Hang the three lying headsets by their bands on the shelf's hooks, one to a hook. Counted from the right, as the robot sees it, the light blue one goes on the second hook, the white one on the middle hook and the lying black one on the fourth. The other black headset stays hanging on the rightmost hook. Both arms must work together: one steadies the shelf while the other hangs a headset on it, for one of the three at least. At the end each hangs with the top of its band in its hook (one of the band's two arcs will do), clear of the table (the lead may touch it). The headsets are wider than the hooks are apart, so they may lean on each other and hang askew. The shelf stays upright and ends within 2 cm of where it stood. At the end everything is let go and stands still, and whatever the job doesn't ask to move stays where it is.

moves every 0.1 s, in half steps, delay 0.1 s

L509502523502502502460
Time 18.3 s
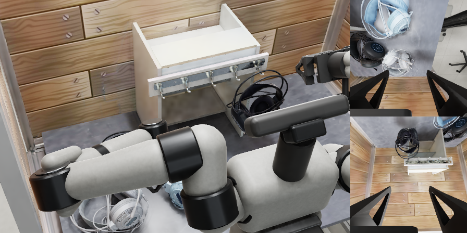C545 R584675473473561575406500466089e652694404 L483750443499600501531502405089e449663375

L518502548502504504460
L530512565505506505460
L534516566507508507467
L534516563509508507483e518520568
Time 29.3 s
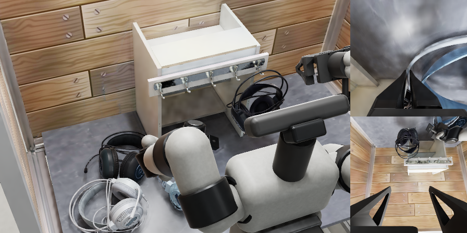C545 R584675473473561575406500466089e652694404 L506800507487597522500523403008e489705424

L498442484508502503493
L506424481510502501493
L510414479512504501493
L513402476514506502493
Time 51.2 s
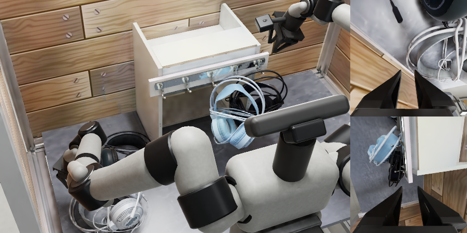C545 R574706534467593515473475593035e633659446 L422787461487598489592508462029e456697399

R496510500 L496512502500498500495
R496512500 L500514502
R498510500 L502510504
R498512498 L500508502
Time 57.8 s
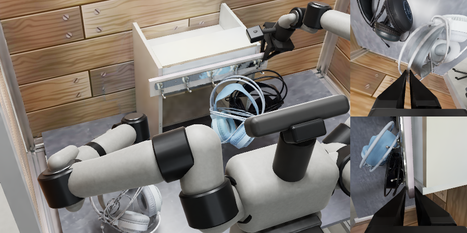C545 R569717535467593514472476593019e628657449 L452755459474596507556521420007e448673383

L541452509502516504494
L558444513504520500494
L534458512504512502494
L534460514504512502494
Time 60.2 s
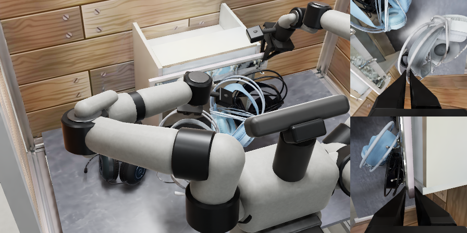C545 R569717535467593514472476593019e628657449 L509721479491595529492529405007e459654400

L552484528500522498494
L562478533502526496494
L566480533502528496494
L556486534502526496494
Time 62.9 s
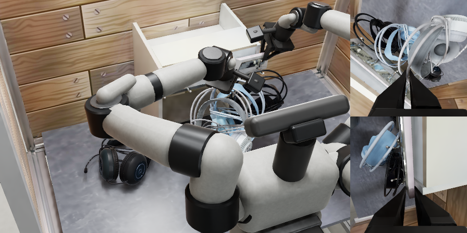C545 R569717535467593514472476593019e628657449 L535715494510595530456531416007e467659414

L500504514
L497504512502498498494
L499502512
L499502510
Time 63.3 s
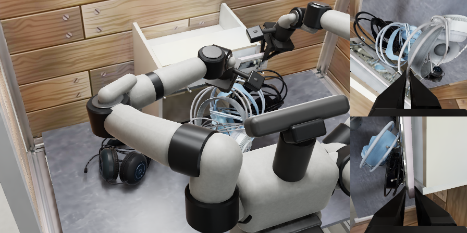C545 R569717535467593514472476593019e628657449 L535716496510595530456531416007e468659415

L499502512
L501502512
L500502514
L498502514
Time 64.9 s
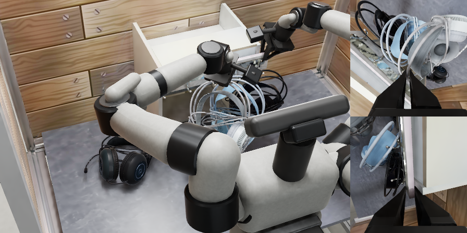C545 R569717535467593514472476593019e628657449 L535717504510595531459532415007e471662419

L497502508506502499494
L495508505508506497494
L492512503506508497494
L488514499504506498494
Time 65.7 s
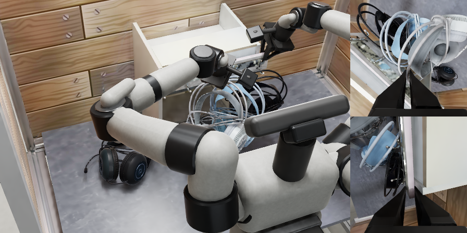C545 R569717535467593514472476593019e628657449 L533720506515592536453539420007e469665418

L490512501506508497494
L492510501506506497494
L492506503
L496506502
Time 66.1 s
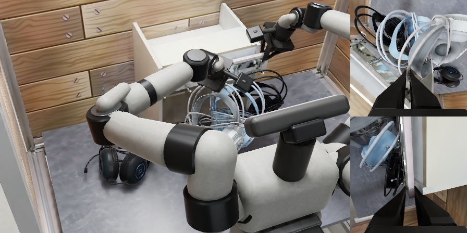C545 R569717535467593514472476593019e628657449 L532722506518591537450541424007e467666416

L498506502
L498506502
L498508502
L500500500500500500494
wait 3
L498502500500500500534
L500504500500500500534
L500504498500500500526
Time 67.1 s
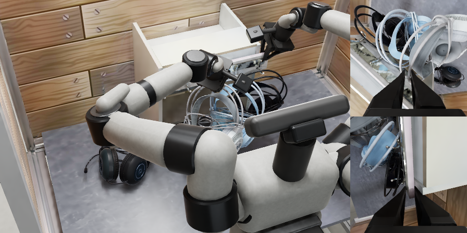C545 R569717535467593514472476593019e628657449 L532722506519591537450542424023e467666416

L498502498500500500506
hold
hold
hold
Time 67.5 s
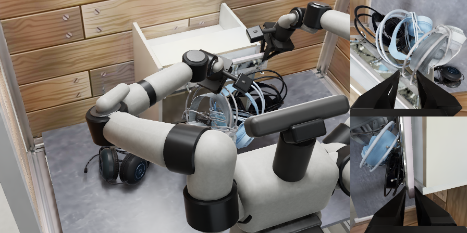C545 R569717535467593514472476593019e628657449 L532722506519591538450542424039e467666416

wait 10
L497486494
L493470489
L489452479
L485438478
L461462472497508512500
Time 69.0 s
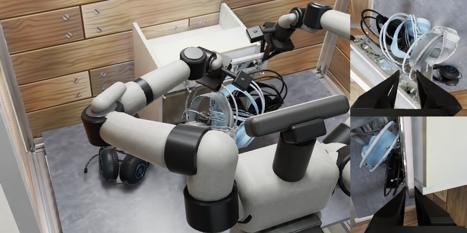C545 R569717535467593514472476593019e628657449 L531718504519591538450542425039e465664414

L438494467497514523500
L442506473496510519500
L445516474498508516500
L441520477500510518500
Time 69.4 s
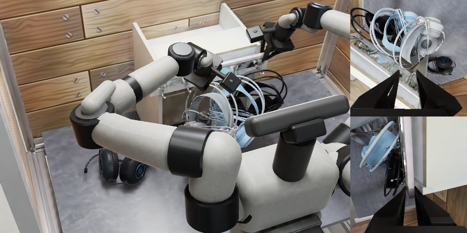C545 R569717535467593514472476593019e628657449 L521713498513593535440536428039e461658407

L434526473498510518500
L431530478500510516500
L433530480500510516500
L435532479500510516500
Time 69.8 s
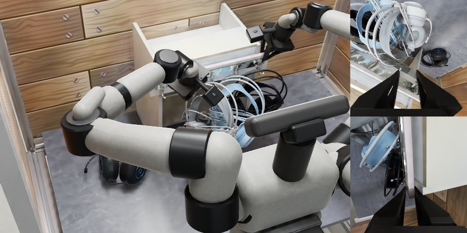C545 R569717535467593514472476593019e628657449 L510718494506594534432529433039e458656401

L437536481500510514500
L435538481500510514500
L434542484498508514500
L436546483497508512500
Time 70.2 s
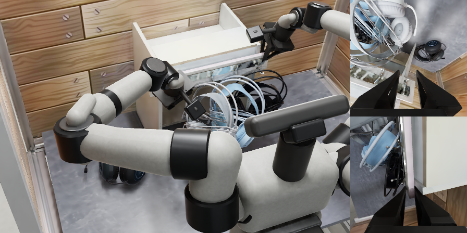C545 R569717535467593514472476593019e628657449 L497725490498594535423520440039e456656396

L438546485497510512500
L436548485497510512500
L438550487497510512500
L440552489497510512500
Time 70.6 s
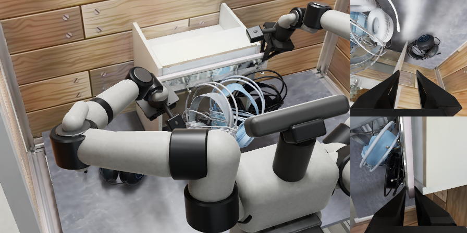C545 R569717535467593514472476593019e628657449 L485733487492594534417513446039e454657393

L442552489497510512500
L444554488497510512500
L445556490497512512500
L447558492495512511500
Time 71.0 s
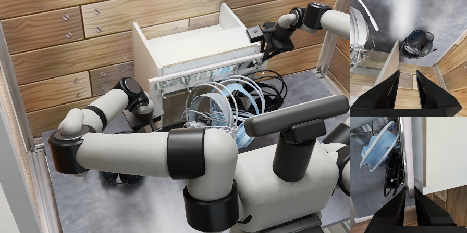C545 R569717535467593514472476593019e628657449 L474743486487593535412505454039e453660393

L451560494495512511500
L455560497497512510500
L462562498497514508500
L462566500495512509500
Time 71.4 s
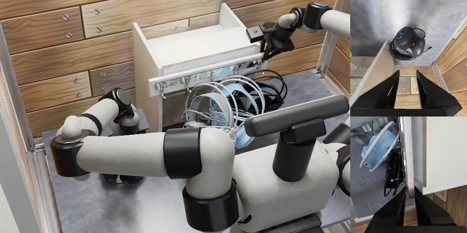C545 R569717535467593514472476593019e628657449 L462753485482592534408497461039e453665394

L464566504495512511500
L473560507497512508500
L487540506496508504500
L491532507498504502500
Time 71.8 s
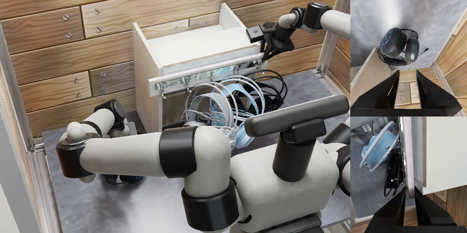C545 R569717535467593514472476593019e628657449 L454765485479592533406490469039e454671398

L493528513500504502500
L493532511500504502500
L495530507
L497522508498504502500
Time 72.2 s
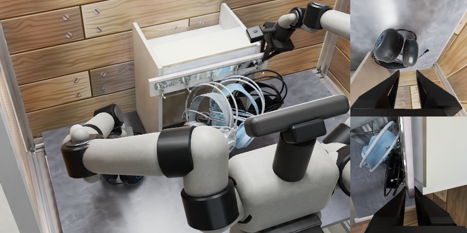C545 R569717535467593514472476593019e628657449 L452771486478592533405488471039e456674401

L497516508
L501514508
L501514506
L498514504
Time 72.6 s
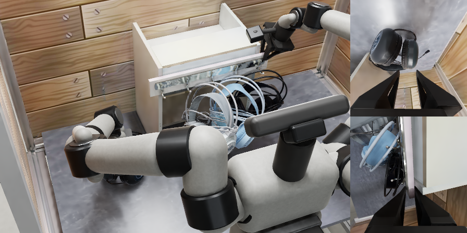C545 R569717535467593514472476593019e628657449 L451773487478592532405487473039e457677403

L498514504500502500500
L498512504
L500508504
L502504504
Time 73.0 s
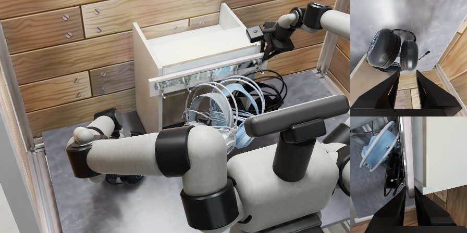C545 R569717535467593514472476593019e628657449 L450776488478592532405487473039e457678404

L502502504
hold
hold
hold
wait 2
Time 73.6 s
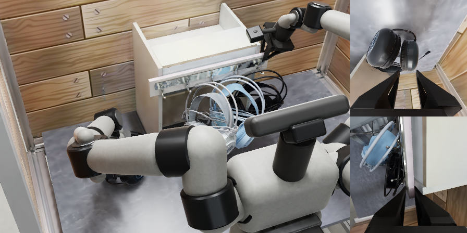C545 R569717535467593514472476593019e628657449 L450776488478592533405487473039e457678404

hold
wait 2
L498504502500500502531
L495510505500500502531
L491516509500498500518
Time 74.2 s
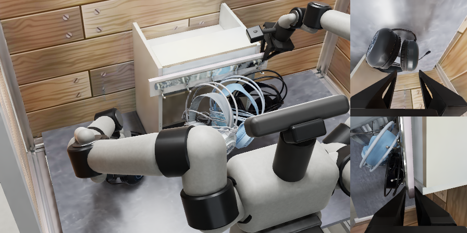C545 R569717535467593514472476593019e628657449 L450777488478592533405486473059e458679404

L491518513
L491528513
L495534513
L499534508
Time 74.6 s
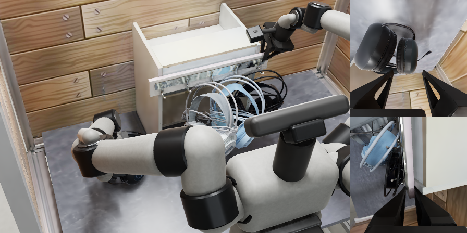C545 R569717535467593514472476593019e628657449 L447781491477592533405486472069e460682407

L501526508
L499520508
L499516506
L500514504
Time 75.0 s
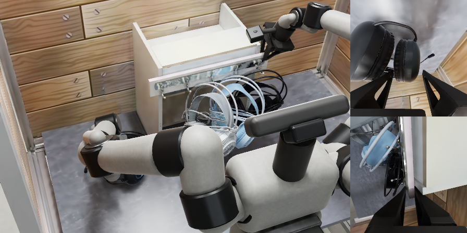C545 R569717535467593514472476593019e628657449 L446785493477592532405486473069e463686411

L502514504
L502516504
L504518502
L504518500
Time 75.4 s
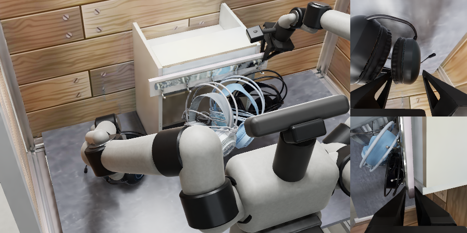C545 R569717535467593514472476593019e628657449 L445787494477592533405486472069e464688412

L506514497
L507512495
L507510495
L507510495
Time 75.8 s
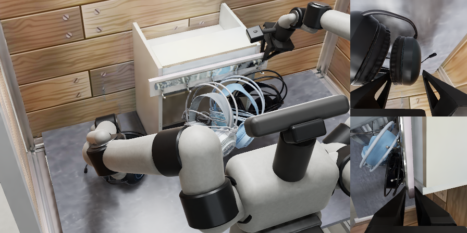C545 R569717535467593514472476593019e628657449 L445787495477591533405486472069e465688413

L507510495
L507510495
L507510495
L507510495
L507510495500500500460
L507510495500500500460
L502506496500500500460
L502504498498500500460
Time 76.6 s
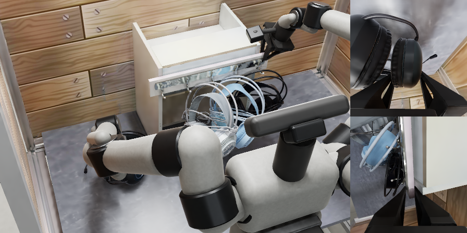C545 R569717535467593514472476593019e628657449 L445788494477592533405486472053e465689413

L502504498498500500460
L504504500500500500460
L504502500
L504504498
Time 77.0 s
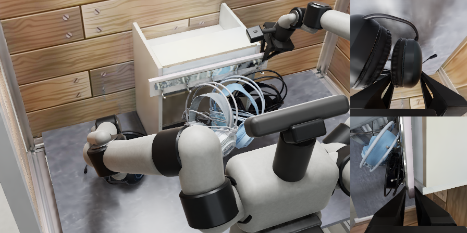C545 R569717535467593514472476593019e628657449 L445788494477592533405486472053e465689413

L499498490
L496490482
L496484464
L486476449
L484482433
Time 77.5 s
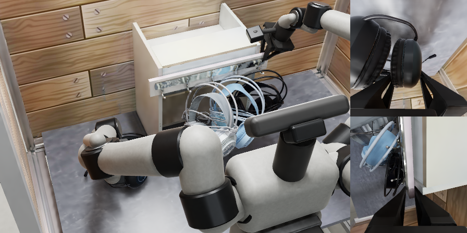C545 R569717535467593514472476593019e628657449 L447788491479592533404487474053e462688410

L482484432
L487484437
L489486437
L491486441
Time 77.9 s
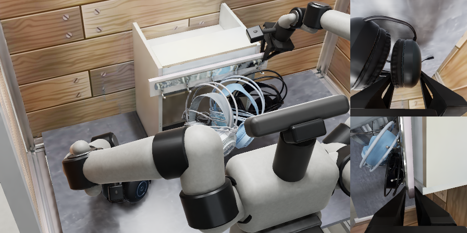C545 R569717535467593514472476593019e628657449 L447788474479593532404487474052e455682398

L490486451
L490486463
L491492473
L491496479
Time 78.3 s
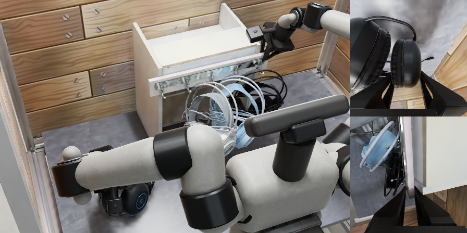C545 R569717535467593514472476593019e628657449 L447788464479592532404487474052e452678391

L492498483
L494500483
L494500485
L494500485
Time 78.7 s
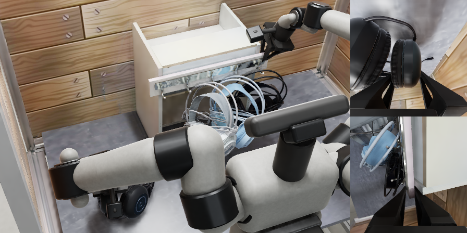C545 R569717535467593514472476593019e628657449 L447788461479592533405487473052e451677388

L494500485
L494502483
L496504480
L496504482
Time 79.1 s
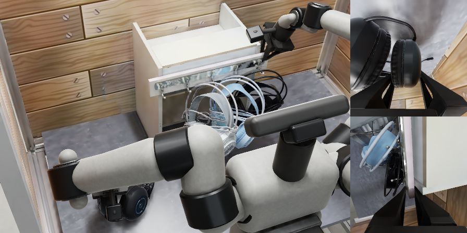C545 R569717535467593514472476593019e628657449 L447788460478592534405487473052e451676387

L494504487
L495504489
L495504489
L497504488
L497504488
L497504488
L495504491
L497504490
L497504490
L497504492
L497504490
L497502492
L497504490
L497504490
L497504492
L497504492
L499502492
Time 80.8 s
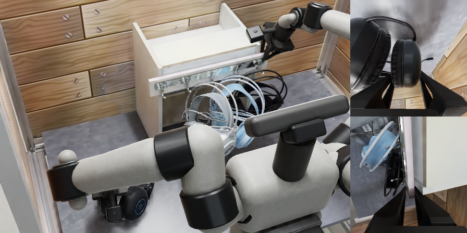C545 R569717535467593514472476593019e628657449 L447788459478591534405487473052e451676387

L499502492
L497504490
L497504490
L497502492
L497502492
L497504490
L497504490
L497504492
L500502496498500500516
L504502500500500500516
L504502500500500500514
hold
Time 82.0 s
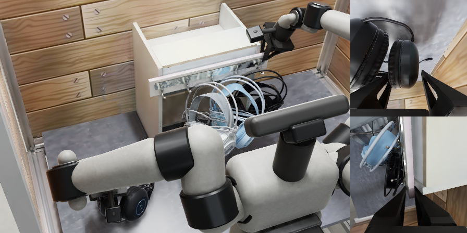C545 R569717535467593514472476593019e628657449 L446788459478591534405487472064e451676386

L506502499
L506502499
L504502500
L504504500
L504504500
L504502500
L504502500
L504502500
L504502500
L506486503
L507470505
L510446513
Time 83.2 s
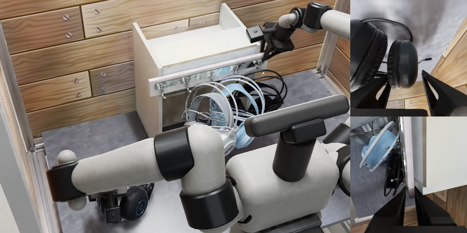C545 R569717535467593514472476593019e628657449 L446788458477591533405486472065e450676386

L505424524
L502430534499486494500
L504448538495472489500
L514464549494468485500
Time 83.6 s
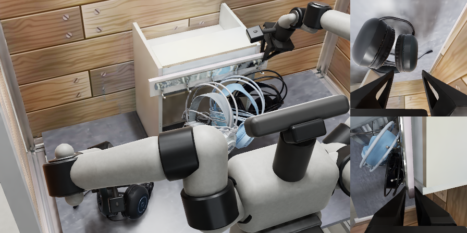C545 R569717535467593514472476593019e628657449 L449779460479594529406489467066e450670386

L520474552496468484500
L525480557498468484500
L529486555496468482500
L527490557498468482500
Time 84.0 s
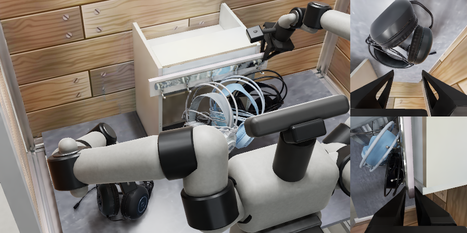C545 R569717535467593514472476593019e628657449 L452775468484597520416497446066e452671391

L530498553498470482500
L532504553500468482500
L531504555502466482500
L531506557504468481500
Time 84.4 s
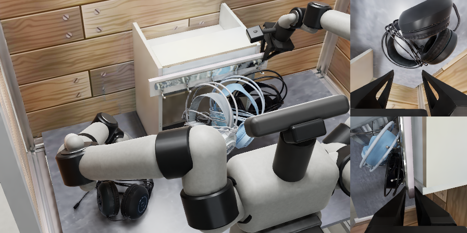C545 R569717535467593514472476593019e628657449 L457775476491598516428504430066e453676397

L531510557504468483500
L531520557504466483500
L533524555504470483500
L523516538503480488500
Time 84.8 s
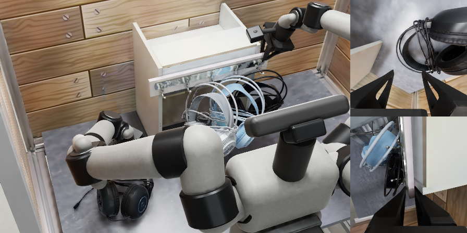C545 R569717535467593514472476593019e628657449 L463779488499599517450514415066e457683403

L515518526501488494500
L507520523504490496500
L507520521504492496500
L506516519502494498500
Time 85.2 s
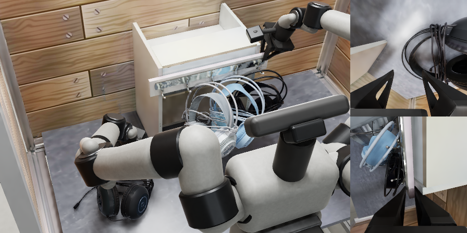C545 R569717535467593514472476593019e628657449 L466785491503599517458516411066e460689407

L505508522504494498500
L505502522504494498500
L502504518504496498500
L500502516
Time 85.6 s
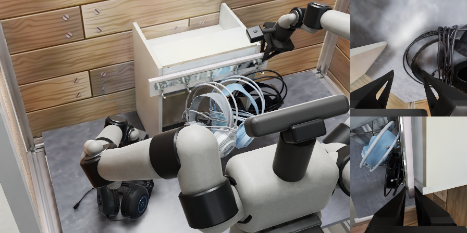C545 R569717535467593514472476593019e628657449 L467788493504598517461517409066e462692409

L500502516504496500500
L502502518
L502500518
L500494514
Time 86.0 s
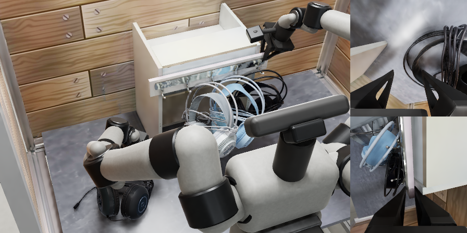C545 R569717535467593514472476593019e628657449 L467790494503598517462517409066e463693410

L499492512
L499490512
L499490512
L499490512
L499490510
L499490512
L497490510
L497490510
L499490512
L499490512
L499490512
L499490512
L499490512
L497492508
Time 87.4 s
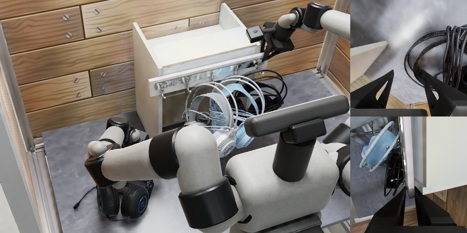C545 R569717535467593514472476593019e628657449 L467790495504598518463518409066e464694410

L496494504
L498496502
L498496502
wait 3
L496502504502498500460
L497506506502496500460
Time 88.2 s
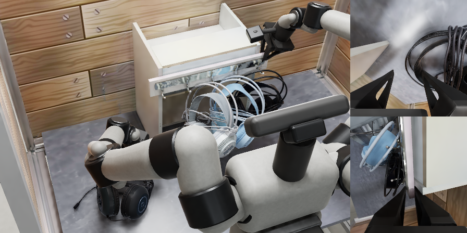C545 R569717535467593514472476593019e628657449 L468790495504598518463519409059e464694410

L493508509502496502470
L499508506500498500491
L500510504
L498510504500498500500
